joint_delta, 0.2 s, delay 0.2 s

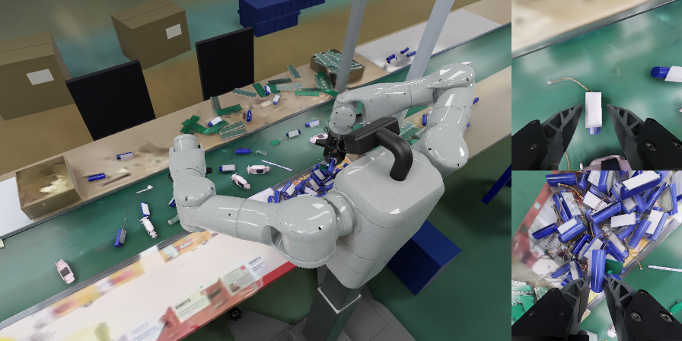R joints 17 -27 -33 -121 3 14 70, 327 -221 108, 0 -1 -100, 77 64 -1, 21. L joints 13 -54 8 -55 -88 54 -1, 586 248 17, 27 -10 -96, -36 -93 0, 40. Camera -264 496 1050, 56 -35 -75, -53 -85 0

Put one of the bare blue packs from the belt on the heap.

R515504508496508499514479 L479495547502468483499501
